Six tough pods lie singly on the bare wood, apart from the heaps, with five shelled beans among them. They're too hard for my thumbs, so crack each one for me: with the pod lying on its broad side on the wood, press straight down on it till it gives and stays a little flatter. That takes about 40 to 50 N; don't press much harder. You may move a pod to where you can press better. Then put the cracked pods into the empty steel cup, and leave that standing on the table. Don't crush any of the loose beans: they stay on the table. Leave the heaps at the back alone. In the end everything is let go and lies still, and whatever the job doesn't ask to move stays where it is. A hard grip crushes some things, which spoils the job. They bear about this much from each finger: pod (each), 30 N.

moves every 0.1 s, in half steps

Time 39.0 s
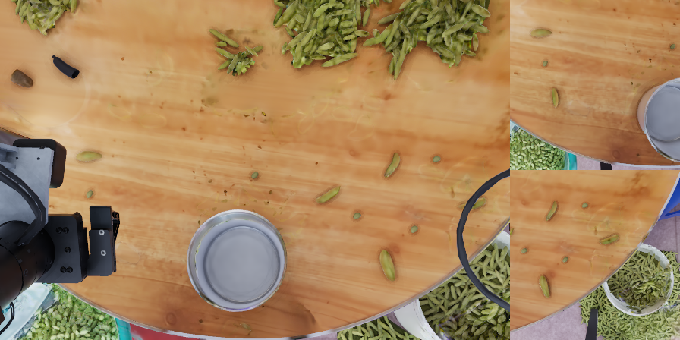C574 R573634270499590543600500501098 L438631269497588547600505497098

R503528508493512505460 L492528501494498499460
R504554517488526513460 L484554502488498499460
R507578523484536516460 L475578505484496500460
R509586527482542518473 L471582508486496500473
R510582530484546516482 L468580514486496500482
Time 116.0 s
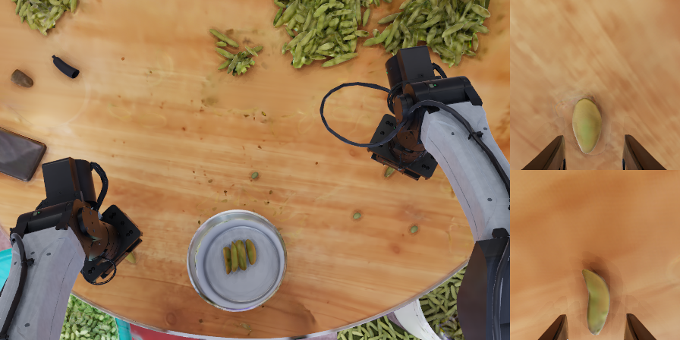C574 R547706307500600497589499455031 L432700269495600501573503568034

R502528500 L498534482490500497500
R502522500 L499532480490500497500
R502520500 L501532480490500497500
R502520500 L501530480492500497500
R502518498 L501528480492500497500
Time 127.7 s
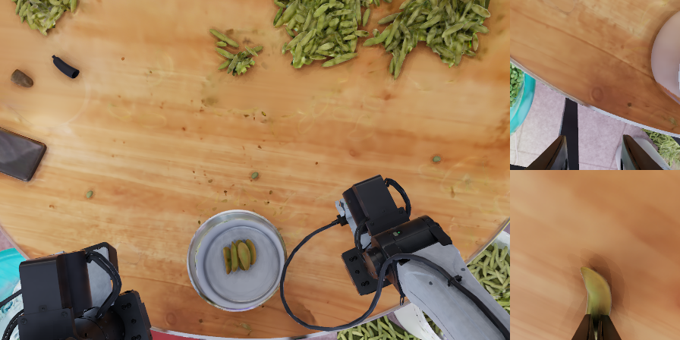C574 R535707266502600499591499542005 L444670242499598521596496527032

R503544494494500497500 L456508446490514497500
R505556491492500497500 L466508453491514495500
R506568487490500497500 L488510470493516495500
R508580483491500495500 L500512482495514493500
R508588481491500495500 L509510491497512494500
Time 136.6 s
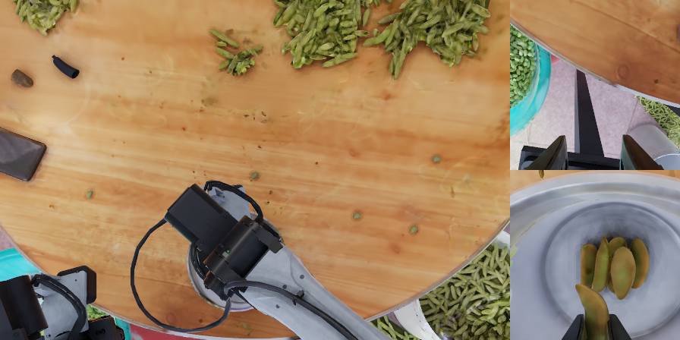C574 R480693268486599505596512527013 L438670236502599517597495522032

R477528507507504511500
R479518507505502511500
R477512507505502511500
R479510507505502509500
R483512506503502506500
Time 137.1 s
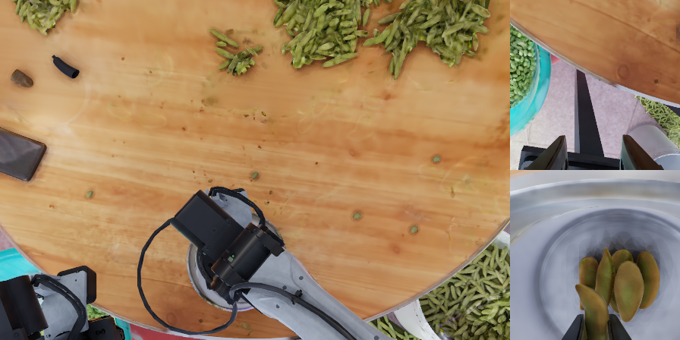C574 R480699268483598508596515525013 L438670236502599517597495522032

R483512504501502506500
R485512504
R486512502
R488510502
R488504502
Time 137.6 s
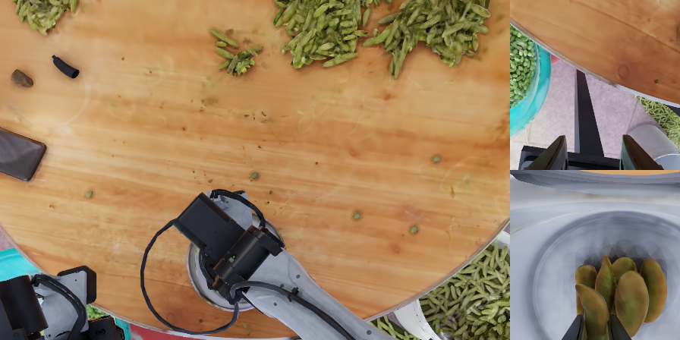C574 R479703268482598507596516525013 L438670236502599517597495522032

R487498504
R487494504
R488494502
R490494503
R490494503
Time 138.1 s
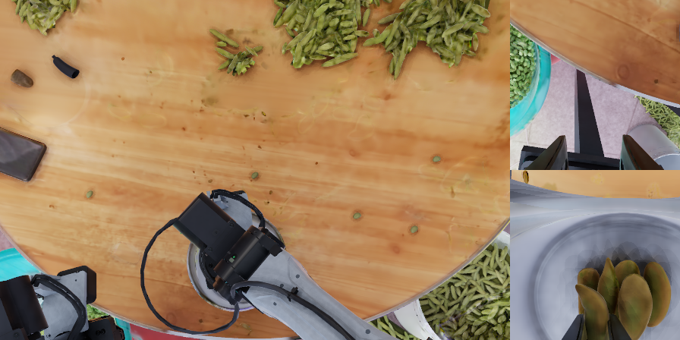C574 R479703268481598508596517524013 L438670236502599517597495522032

R492494503
R492494503
R494492503
R494494503
R498496502
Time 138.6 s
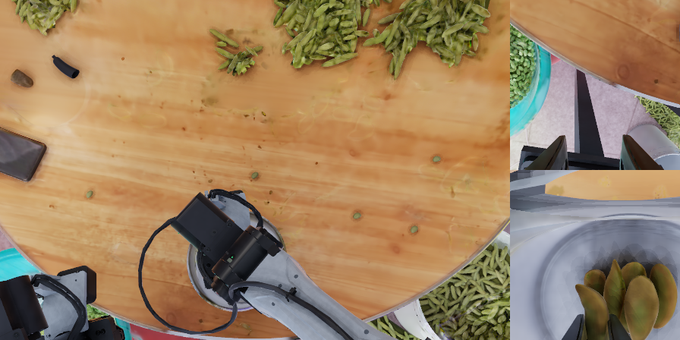C574 R478703268480598508595517525013 L438670236502599517597495522032

hold
hold
hold
R500498500502500500520
R500498500502500500520
R500470500502496500511
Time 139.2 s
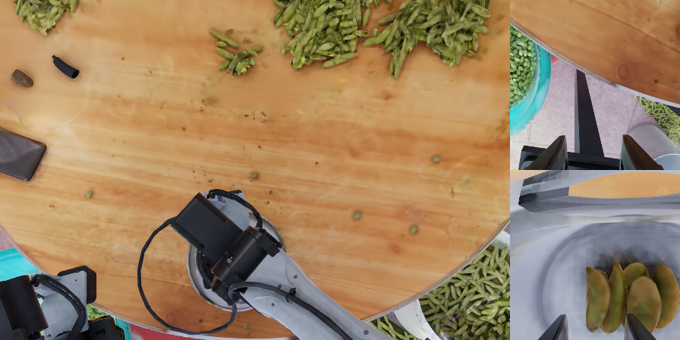C574 R478703268480598508595517525031 L438670236502599517597495522032

R500442500502494500500
R504416499502490498500
R509402495504486499500
R524400487504484499500
R537406480502484496500
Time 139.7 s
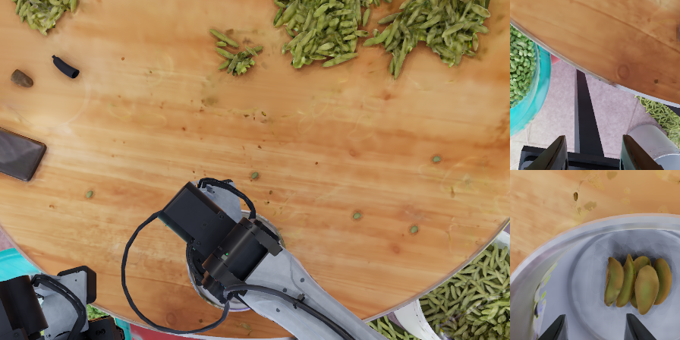C574 R476689269478597510594518530031 L438670236502599517597495522032

R553422476503484494500
R564434476501484494500
R576448471503482494500
R591462469501484494500
R601478464501484494500
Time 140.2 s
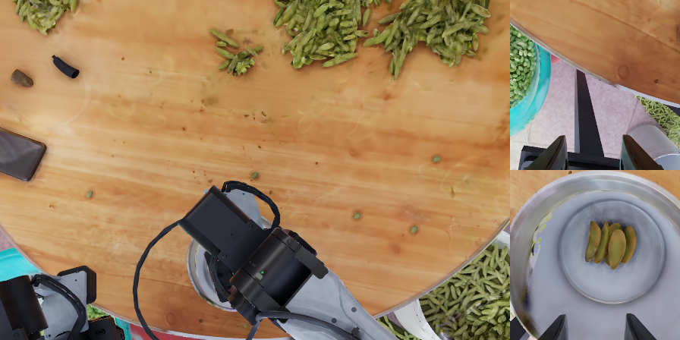C574 R484678265478597510591516538031 L438670236502599517597495522032

R597484466501482494500
R572490473500484496500
R559492477500486496500
R553494478500488498500
R555498477499490496500
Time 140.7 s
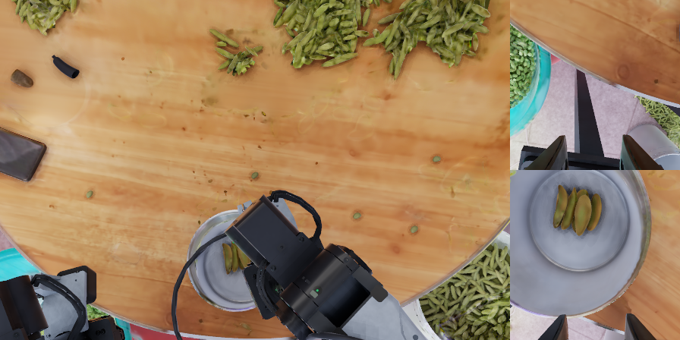C574 R498676261480597510588514545031 L438670236502599517597495522032

R551494480500490498500
R538494485500492498500
R534498484498492498500
R532500486498494498500
R536500484
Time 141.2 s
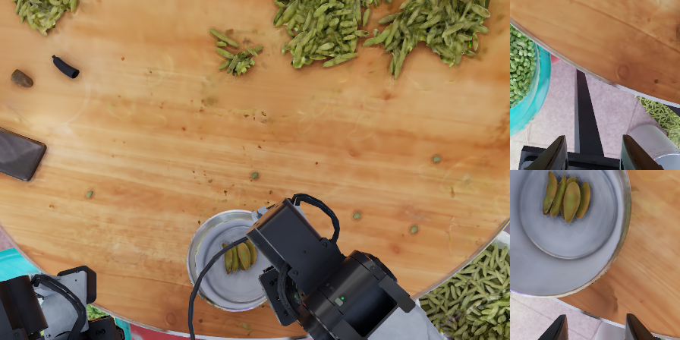C574 R502675259480597510586513549031 L438670236502599517597495522032

R536498484
R534498484498496498500
R532500484
R526502485
R522502487
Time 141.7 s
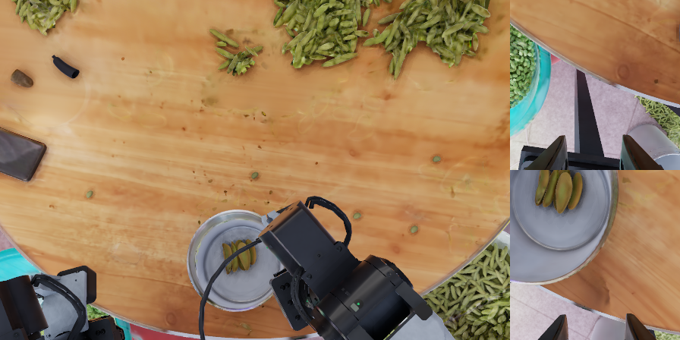C574 R505674258480598510586513550031 L438670236502599517597495522032

R518502488
R517502490
R517502490
R517502490
R515502492
R509500495
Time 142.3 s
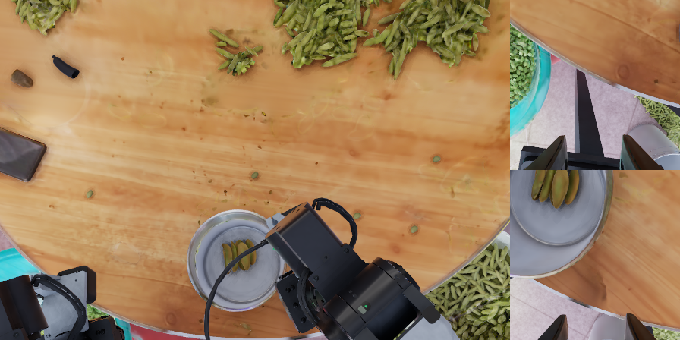C574 R507674258480598509586513550031 L438670236502599517597495522032

R504502497
hold
hold
hold
hold
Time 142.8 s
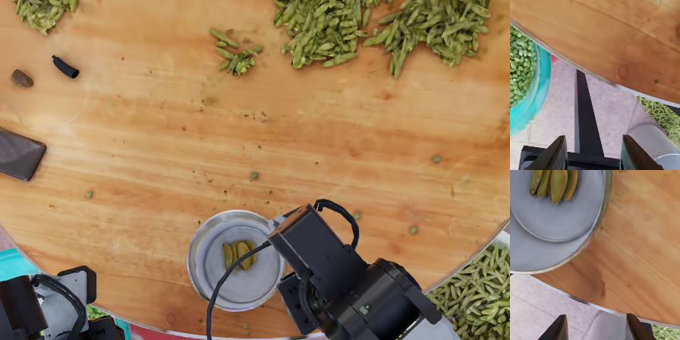C574 R507675257481598509586513550031 L438670236502599517597495522032

hold
hold
hold
hold
hold
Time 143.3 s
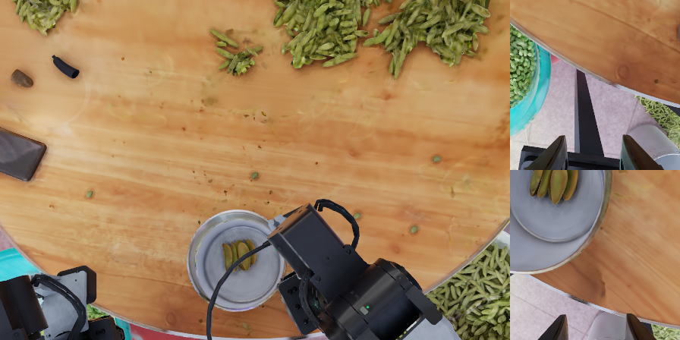C574 R507674257480598509586513550031 L438671236502599517597495522032

hold
hold
hold
hold
hold
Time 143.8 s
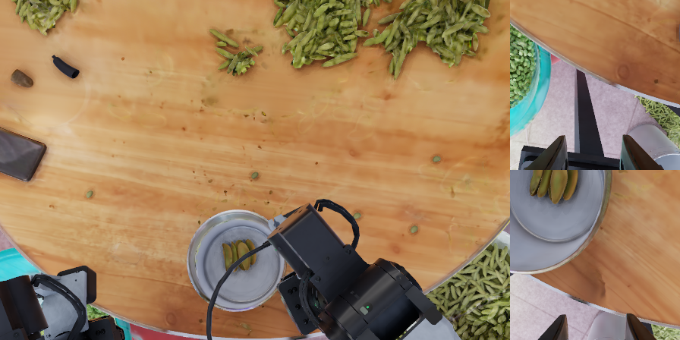C574 R507674257481598509586513550031 L438671236502599517597495522032

done
